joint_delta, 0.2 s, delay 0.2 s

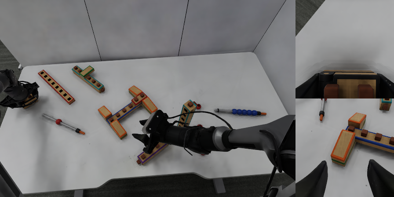R joints 46 104 -37 -23 -33 12, 259 30 103, 42 76 -49, 87 -49 -1, 46. L joints 26 130 -94 9 40 -24, 461 516 25, 25 21 -95, 64 -77 0, 63. Camera -3 8 704, 54 -2 -84, -5 -100 -1

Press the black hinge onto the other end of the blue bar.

R500500500500500500501 L405432505515582412459
